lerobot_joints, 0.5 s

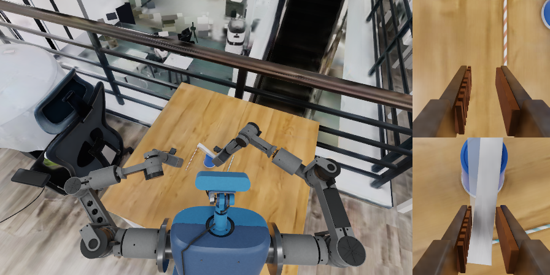R joints 36 97 -47 95 72 1, 451 -3 114, 23 30 -93, 80 -61 0, 17. L joints -43 49 -113 -83 78 -53, 425 225 128, 42 -15 -90, -35 -94 0, 17. Camera -121 35 1138, 57 2 -82, 4 -100 0
{"right_j1.pos": 35.8, "right_j2.pos": 97.4, "right_j3.pos": -46.6, "right_j4.pos": 95.2, "right_j5.pos": 72.0, "right_j6.pos": 1.4, "right_grip.pos": 26, "left_j1.pos": -42.6, "left_j2.pos": 48.8, "left_j3.pos": -112.7, "left_j4.pos": -82.5, "left_j5.pos": 78.3, "left_j6.pos": -53.3, "left_grip.pos": 26}

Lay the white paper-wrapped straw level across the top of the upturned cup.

{"right_j1.pos": 34.1, "right_j2.pos": 97.5, "right_j3.pos": -47.1, "right_j4.pos": 94.0, "right_j5.pos": 71.0, "right_j6.pos": 1.0, "right_grip.pos": 51, "left_j1.pos": -42.6, "left_j2.pos": 48.8, "left_j3.pos": -112.7, "left_j4.pos": -82.5, "left_j5.pos": 78.3, "left_j6.pos": -53.3, "left_grip.pos": 26}
